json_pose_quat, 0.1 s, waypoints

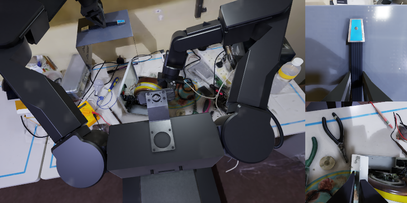R 356 -41 128, -40 29 -87, 24 95 21, 6. L 613 171 330, 2 -23 -97, -100 -9 0, 18. Base. Camera -26 1 697, 54 2 -84, -10 -99 -9
{"right": {"position": [0.356, -0.041, 0.128], "rotation": [0.218, -0.095, -0.963, -0.129], "gripper": 0.006}, "left": {"position": [0.613, 0.171, 0.330], "rotation": [0.079, 0.734, -0.669, 0.087], "gripper": 0.018}, "base": [0.000, 0.000, 0.000]}

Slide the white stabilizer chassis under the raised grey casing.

{"right": {"position": [0.364, -0.044, 0.128], "rotation": [0.224, -0.088, -0.962, -0.128], "gripper": 0.000}, "left": {"position": [0.613, 0.171, 0.329], "rotation": [0.079, 0.734, -0.669, 0.085], "gripper": 0.000}}
